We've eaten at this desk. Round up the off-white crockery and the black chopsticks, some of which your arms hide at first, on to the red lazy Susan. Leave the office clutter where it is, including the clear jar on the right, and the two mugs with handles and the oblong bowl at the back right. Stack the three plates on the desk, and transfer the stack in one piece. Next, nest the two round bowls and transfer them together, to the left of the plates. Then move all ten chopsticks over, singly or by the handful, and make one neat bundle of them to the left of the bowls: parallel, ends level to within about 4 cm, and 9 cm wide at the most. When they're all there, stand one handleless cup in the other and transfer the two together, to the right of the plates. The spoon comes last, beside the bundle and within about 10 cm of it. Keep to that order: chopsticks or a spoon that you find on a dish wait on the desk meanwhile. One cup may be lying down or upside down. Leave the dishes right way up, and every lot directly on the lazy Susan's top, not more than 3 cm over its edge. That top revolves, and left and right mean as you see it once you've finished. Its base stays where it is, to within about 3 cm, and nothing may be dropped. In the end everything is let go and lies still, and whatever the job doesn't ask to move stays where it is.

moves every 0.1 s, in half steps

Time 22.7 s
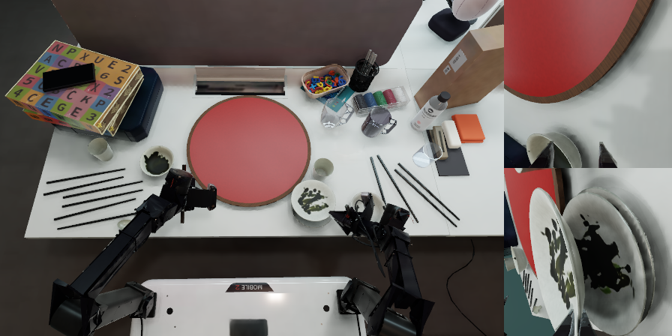C566 R566739314435556552542583464003 L457729333509583555495555417026

R508512502
R508510502
R508512500
R508512500
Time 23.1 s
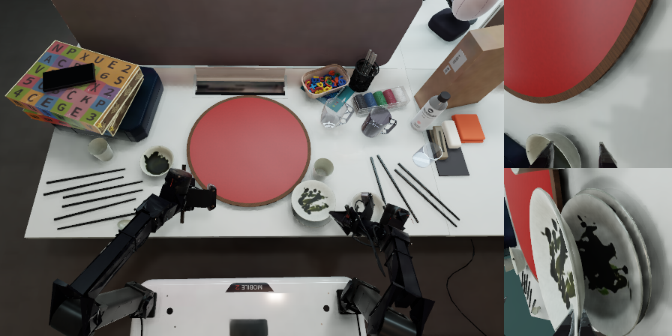C566 R567740314436556552543583463003 L457729333509583555494555417026

R506508500
R502504500
R502502500
hold
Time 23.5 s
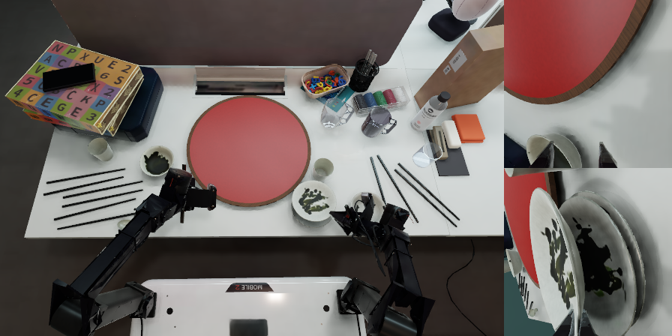C566 R567740315437557552544582463003 L457729333510583554494555417026

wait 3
R496512498
R492522496
R494528498498500498497
R498526502498500496497
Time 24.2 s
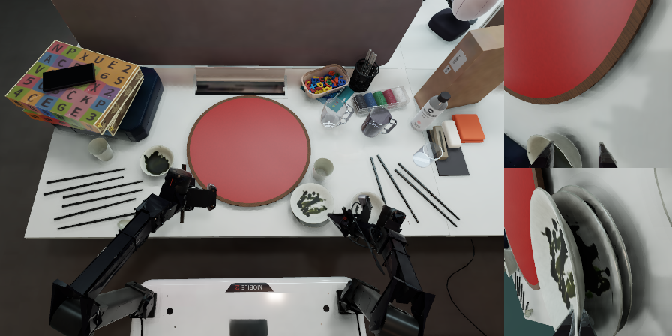C566 R566744314437558551544581462003 L457729333510583554494555417026

R502516504
R502508502
R502506498496502498514
R502506498496502498514
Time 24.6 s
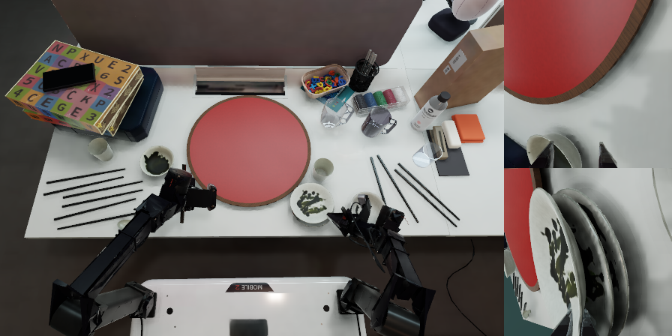C566 R566745314437558552545582463010 L457728333510583554494555417026

R502506496496502498510
R502504496
R513504487
R523504477
